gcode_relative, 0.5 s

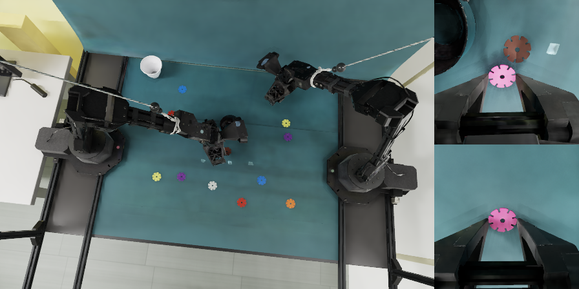R 278 -186 12, 0 0 -100, 74 -67 0, 31. L 47 30 23, 7 -21 -98, -94 -34 1, 31. Camera -217 17 1048, 26 2 -97, 11 -99 1

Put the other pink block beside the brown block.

T1 G91 G1 X0.0 Y0.0 Z0.8 A0.0 B0.0 C0.0 S26.7
T2 G91 G1 X0.7 Y-0.4 Z0.1 A0.2 B-0.1 C0.3 S41.7
